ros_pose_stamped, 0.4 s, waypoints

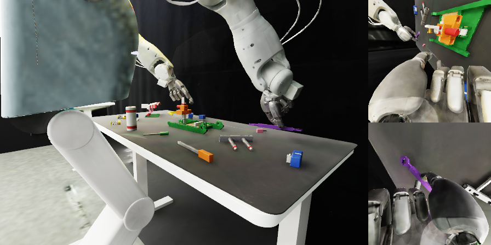R 587 -382 45, 26 -38 -89, -86 -51 -3, 9, tips -32 -87 197, -29 -100 196, -18 -75 101, 2 -78 93, 20 -85 82. L 527 69 126, -23 -83 -51, 59 30 -75, 23, tips -45 84 194, -44 115 195, -21 77 100, 0 79 94, 18 86 83. Camera -139 -683 200, 63 75 -19, 77 -64 0
right_pose: {position: {x: 0.5868, y: -0.3822, z: 0.0450}, orientation: {x: 0.841, y: -0.485, z: 0.215, w: 0.105}}
right_gripper: {position: 0.0088}
right_thumb: {thumb_x: -0.0324, thumb_y: -0.0873, thumb_z: 0.1968}
right_index: {index_x: -0.0295, index_y: -0.0999, index_z: 0.1962}
right_middle: {middle_x: -0.0175, middle_y: -0.0754, middle_z: 0.1015}
right_ring: {ring_x: 0.0023, ring_y: -0.0776, ring_z: 0.0934}
right_little: {little_x: 0.0200, little_y: -0.0848, little_z: 0.0817}
left_pose: {position: {x: 0.5268, y: 0.0687, z: 0.1259}, orientation: {x: 0.329, y: 0.803, z: -0.493, w: 0.061}}
left_gripper: {position: 0.0229}
left_thumb: {thumb_x: -0.0447, thumb_y: 0.0842, thumb_z: 0.1943}
left_index: {index_x: -0.0443, index_y: 0.1152, index_z: 0.1952}
left_middle: {middle_x: -0.0206, middle_y: 0.0775, middle_z: 0.1000}
left_ring: {ring_x: -0.0004, ring_y: 0.0792, ring_z: 0.0939}
left_little: {little_x: 0.0179, little_y: 0.0860, little_z: 0.0827}

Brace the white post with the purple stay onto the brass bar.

right_pose: {position: {x: 0.5811, y: -0.3583, z: 0.0613}, orientation: {x: 0.820, y: -0.560, z: 0.120, w: 0.026}}
right_gripper: {position: 0.0000}
right_ring: {ring_x: 0.0023, ring_y: -0.0775, ring_z: 0.0935}
left_pose: {position: {x: 0.5103, y: 0.1096, z: 0.1242}, orientation: {x: 0.350, y: 0.786, z: -0.487, w: 0.149}}
left_gripper: {position: 0.0248}
left_thumb: {thumb_x: -0.0447, thumb_y: 0.0843, thumb_z: 0.1943}
left_index: {index_x: -0.0441, index_y: 0.1148, index_z: 0.1951}
